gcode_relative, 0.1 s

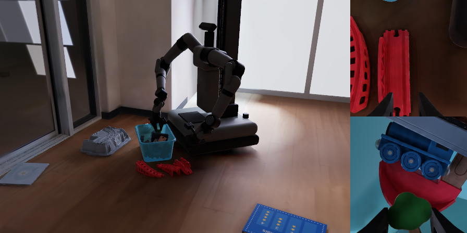R 350 -68 114, -10 1 -100, 99 14 -9, 34. L 285 324 151, 13 -58 -81, -98 -18 -4, 20. Base. Camera 892 1771 908, -32 -88 -34, -94 34 0

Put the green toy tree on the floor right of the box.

T1 G91 G1 X-0.3 Y0.3 Z18.1 A0.0 B0.0 C0.0 S0.0
T2 G91 G1 X0.0 Y0.0 Z0.0 A0.0 B0.0 C0.0 S20.8
